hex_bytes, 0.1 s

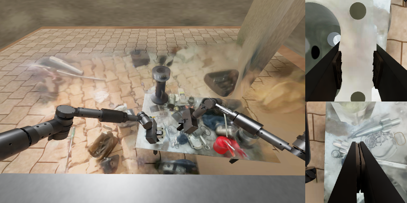R 184 778 442, -41 91 0, 8 3 100, 0. L 31 858 410, 34 94 -2, -5 0 -100, 24. Base. Camera 919, 0 74 67, 100 0 0

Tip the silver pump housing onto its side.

800800800800800800FFF7FF84C8017FF7F4801FFF800800800
